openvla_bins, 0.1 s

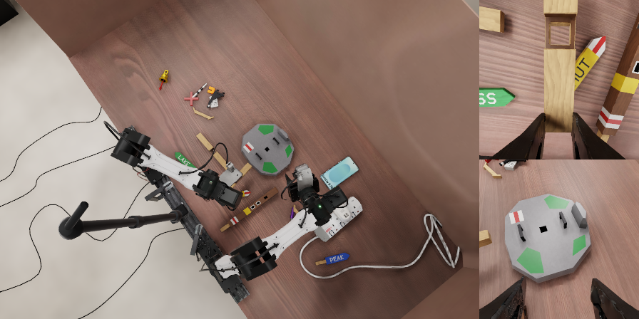R 192 54 1253, -29 -62 73, 93 -35 8, 49. L -56 118 1305, 19 15 97, 75 62 -24, 21. Camera 1406, 0 -15 -99

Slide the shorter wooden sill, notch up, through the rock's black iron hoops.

128 128 128 128 128 128 131 128 127 131 131 129 130 30
